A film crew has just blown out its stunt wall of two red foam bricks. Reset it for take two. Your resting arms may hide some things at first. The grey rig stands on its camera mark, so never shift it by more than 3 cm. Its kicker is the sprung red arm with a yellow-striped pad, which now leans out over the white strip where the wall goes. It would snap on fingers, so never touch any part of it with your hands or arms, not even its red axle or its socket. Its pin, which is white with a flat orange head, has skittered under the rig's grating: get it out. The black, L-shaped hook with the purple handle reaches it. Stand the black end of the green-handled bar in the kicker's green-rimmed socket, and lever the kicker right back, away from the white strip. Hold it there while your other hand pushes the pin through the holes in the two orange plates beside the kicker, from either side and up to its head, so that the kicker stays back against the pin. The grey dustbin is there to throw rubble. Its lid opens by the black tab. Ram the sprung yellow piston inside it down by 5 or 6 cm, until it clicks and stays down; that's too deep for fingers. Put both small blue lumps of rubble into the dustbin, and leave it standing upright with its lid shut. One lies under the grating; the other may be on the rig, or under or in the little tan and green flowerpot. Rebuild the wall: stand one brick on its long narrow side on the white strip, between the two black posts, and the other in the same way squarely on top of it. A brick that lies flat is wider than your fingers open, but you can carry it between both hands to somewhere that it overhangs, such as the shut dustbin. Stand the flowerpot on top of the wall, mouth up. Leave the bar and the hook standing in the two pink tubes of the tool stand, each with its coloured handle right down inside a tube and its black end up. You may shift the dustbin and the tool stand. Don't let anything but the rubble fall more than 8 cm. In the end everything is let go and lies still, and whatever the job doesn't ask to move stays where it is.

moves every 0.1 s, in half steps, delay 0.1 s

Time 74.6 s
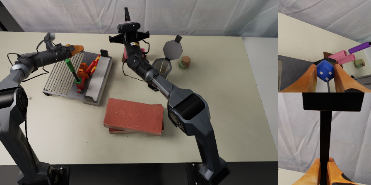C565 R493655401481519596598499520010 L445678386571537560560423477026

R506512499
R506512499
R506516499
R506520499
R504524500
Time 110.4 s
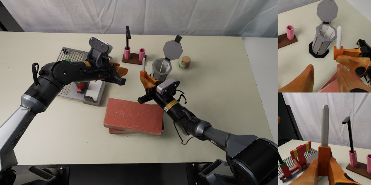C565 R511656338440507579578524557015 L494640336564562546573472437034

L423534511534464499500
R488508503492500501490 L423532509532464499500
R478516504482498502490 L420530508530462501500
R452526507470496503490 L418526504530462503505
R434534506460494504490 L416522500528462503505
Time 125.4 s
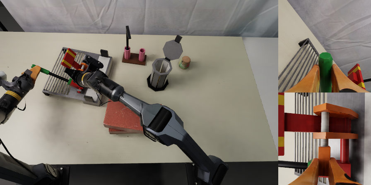C565 R441687351450575543577562483015 L404674357528522593548412506018

R506498520
R505498516
R503498510
R503498506
R503498508
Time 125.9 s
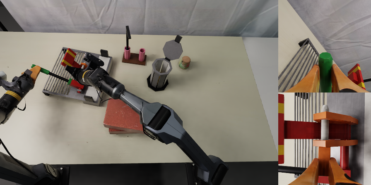C565 R441687353450575542577561483015 L404674357528522593548412506018

R503498508
R503498506
R503498506
R503498506
R503498506
R503498506
R503498506
R503498506
R502498504
R502500504
R502498504
R502500504
R500500504
R502500504
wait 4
R502498502502500500517
R502500502502500500517
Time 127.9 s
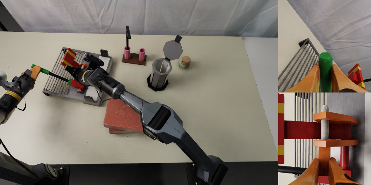C565 R441687353449575542577561483015 L404674357528522593548412506018

R498500498500500500510
R488498481
R488498483
R488498483
R491500485
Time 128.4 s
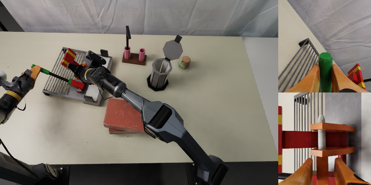C565 R443687356450574544576562482031 L404674357528522593548412506018

R502488478
R517474472
R529460467
R533448467502500504500
R535442469507500509500
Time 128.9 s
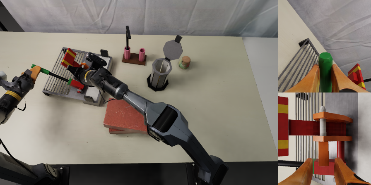C565 R445682350450575543577561482031 L404674357528522593548412506018

R536440473511500515500
R537438482514500521500 L506490499503500506490
R535438493516502523500 L512480497503500512490
R542436502520504524500 L514474497504500516490
R551432509520506524500 L518470496504500520490
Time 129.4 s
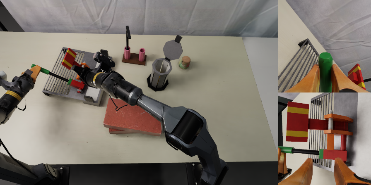C565 R452670345443567547571569487031 L404674357528522593549413506018

R549440513520506522500 L516474496504500518490
R553440513520506522505 L516476496505500516490
R557440511522504522505 L514478497503500514490
R557442511522504522500 L514480497503500514490
R559440508522504522500 L510484497503500510490
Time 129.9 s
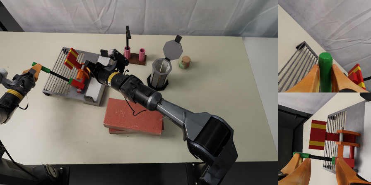C565 R463655346435549559558582496036 L407669357525523594559419504018

R563438504524504522500 L506490497503500506490
R560442502522504520500 L504494500
R564444498522504520500 L492486501
R568446496522504522500 L482476504
R566450494522504522500 L478470504
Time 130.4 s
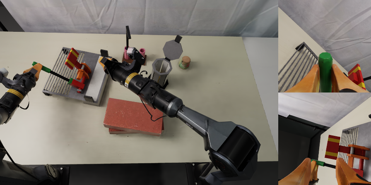C565 R476642346431529566545589508036 L408668356525523594560420504018

R569452489522504522500 L466460505
R573452487524504520500 L455448508505500506490
R561462488520504516500 L451446509507498505490
R551470491517504514505 L441436512511494505490
R547478491513504513505 L429430511512490503490
